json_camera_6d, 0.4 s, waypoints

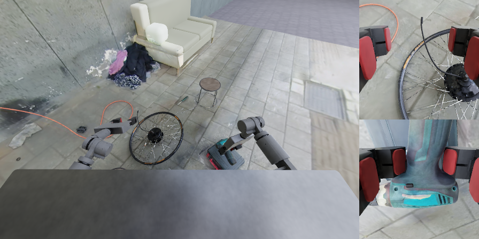R 385 254 997, -3 54 84, -93 30 -23, 47. L -426 1 999, -1 -24 97, 100 -2 1, 106. Base. Camera 1160, 1 -58 -81
{"right": {"position": [0.385, 0.254, 0.997], "rotation": [0.373, 0.790, -0.487, -0.927, 0.298, -0.228], "gripper": 0.047}, "left": {"position": [-0.426, 0.001, 0.999], "rotation": [-0.014, -0.970, -0.241, 1.000, -0.015, 0.005], "gripper": 0.106}, "base": [0.000, 0.000, 0.000]}

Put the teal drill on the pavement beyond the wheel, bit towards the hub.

{"right": {"position": [0.385, 0.254, 0.997], "rotation": [0.373, 0.790, -0.486, -0.927, 0.297, -0.227], "gripper": 0.037}, "left": {"position": [-0.426, 0.001, 0.999], "rotation": [-0.014, -0.970, -0.242, 1.000, -0.015, 0.005], "gripper": 0.106}, "base": [0.018, -0.008, 0.039]}
